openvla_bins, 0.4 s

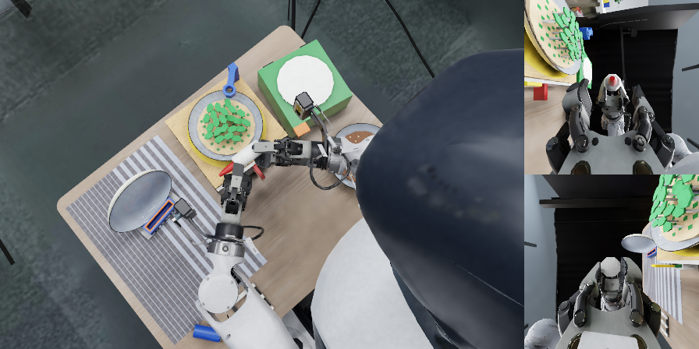R -12 -52 930, -100 -8 1, -1 19 98, 32. L -49 -6 920, 14 -97 21, 1 -21 -98, 70. Camera 1134, 0 -20 -98

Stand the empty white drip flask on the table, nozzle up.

128 128 128 128 128 128 0 130 119 130 128 128 128 147
